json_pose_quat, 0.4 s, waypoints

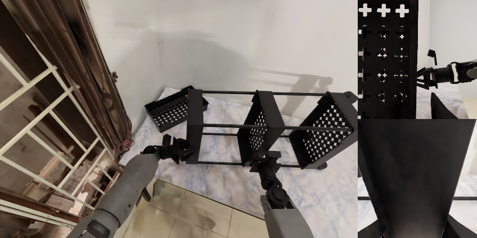R 521 -277 148, 99 -7 -16, -7 -100 0, 46. L 517 1 183, -7 -92 39, -100 8 0, 34. Base. Head 0 52. Camera 162 59 833, 62 1 -79, -1 -100 -2
{"right": {"position": [0.521, -0.277, 0.148], "rotation": [0.023, 0.759, -0.029, 0.650], "gripper": 0.046}, "left": {"position": [0.517, 0.001, 0.183], "rotation": [0.611, 0.377, -0.406, 0.566], "gripper": 0.034}, "base": [0.000, 0.000, 0.000], "head": [0.000, 0.913]}

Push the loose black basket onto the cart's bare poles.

{"right": {"position": [0.522, -0.266, 0.147], "rotation": [0.011, 0.760, -0.020, 0.649], "gripper": 0.080}, "left": {"position": [0.521, 0.010, 0.187], "rotation": [0.595, 0.386, -0.391, 0.586], "gripper": 0.045}}
